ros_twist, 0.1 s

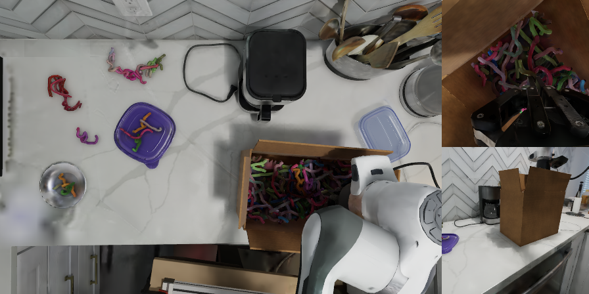R 494 -140 231, -3 2 -100, -84 54 4, 7. Camera 542 154 967, 3 -2 -100, 15 -99 3

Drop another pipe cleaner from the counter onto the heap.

twist: {linear: {x: 0.002, y: -0.016, z: -0.020}, angular: {x: 0.00, y: 0.00, z: 0.00}}
gripper: {position: 0.000}
